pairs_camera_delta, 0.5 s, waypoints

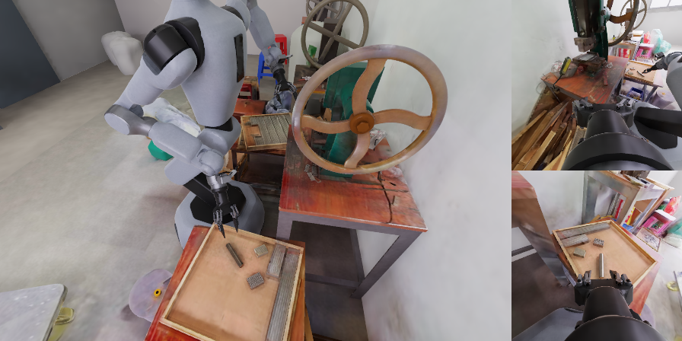R -101 250 882, 24 97 4, -78 22 -58, 58. L 180 -367 1189, 27 94 -19, -95 22 -23, 89. Camera 645, 0 -74 -68

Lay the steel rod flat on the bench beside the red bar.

R: position x=+4 y=+38 z=+0 rotation rx=+0.1 ry=-0.1 rz=+0.1 grip=-19 | L: position x=+0 y=+0 z=+0 rotation rx=-0.2 ry=-0.2 rz=+0.1 grip=+1
